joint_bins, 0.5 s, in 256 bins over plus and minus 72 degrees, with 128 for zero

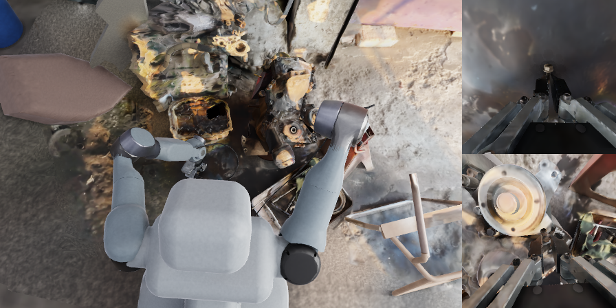R joints -124 -76 9 86 -159 -25 -21, 547 -384 328, 32 15 -94, -56 -77 -32, 13. L joints -5 -74 105 -62 51 -29 21, 431 135 20, 0 1 -100, 39 92 0, 6. Camera -49 -39 1575, 35 1 -94, 6 -100 1

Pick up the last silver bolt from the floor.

127 131 133 126 168 121 151 0 105 144 119 90 103 136 154 0
